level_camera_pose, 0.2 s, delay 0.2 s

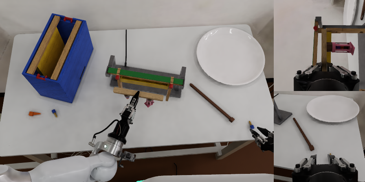R 463 1000 277, -20 70 69, 97 2 26, 32. L 4 904 387, 40 -7 91, 5 100 5, 14. Camera 1081, 0 91 40, 100 0 0
R616750319480570569597502526032 L501726347540493591505600505014

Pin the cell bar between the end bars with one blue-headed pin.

R620753320485574566598500522032 L503733348538492592504600507000
